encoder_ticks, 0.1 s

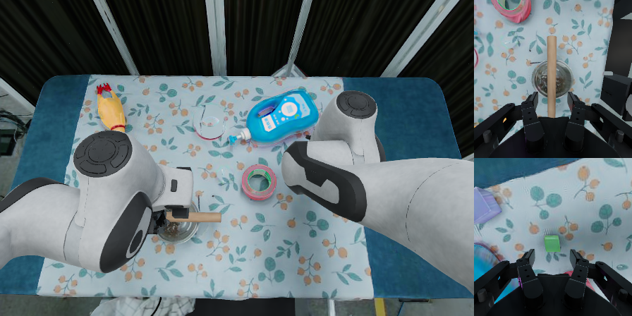R joints 0 16 4 -132 -2 148 63, 523 -217 86, 0 0 -100, -97 23 0, 60. L joints -8 -20 -7 -156 -3 136 32, 372 152 194, 0 0 -100, -100 -2 0, 51. Camera 241 -16 844, 37 1 -93, 4 -100 0
2046,2226,2089,541,2025,3730,2770,60,1960,1824,1969,276,2009,3596,2408,51

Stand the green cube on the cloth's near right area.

2045,2236,2089,538,2023,3742,2768,60,1959,1826,1969,274,2010,3600,2407,51
